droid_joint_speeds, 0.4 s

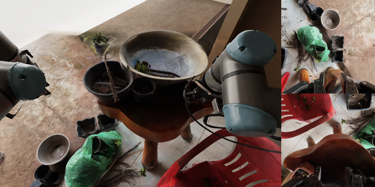R joints 88 -98 104 -113 -87 -13, 513 -181 329, 30 4 -95, -19 98 -2, 51. L joints 86 -95 101 -110 -87 61, 522 415 321, 24 3 -97, 87 43 23, 36. Camera 153 -3 788, 63 6 -77, 9 -100 0

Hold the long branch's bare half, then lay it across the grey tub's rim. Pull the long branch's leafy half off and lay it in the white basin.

[0.00, 0.00, 0.00, 0.00, 0.00, 0.00, 0.43, 0.00, 0.00, 0.00, 0.00, 0.00, 0.00, 0.59]
